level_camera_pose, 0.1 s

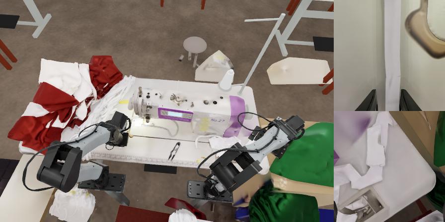R 455 814 348, 20 95 25, 77 1 -64, 97. L -216 947 409, 1 97 23, 100 1 -8, 22. Camera 964, 2 84 54, 100 -2 0
R614704337520595525577501436097 L446737352501597523600501492022

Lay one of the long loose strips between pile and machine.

R614703337520595525577501436098 L446731352501597523600501492022
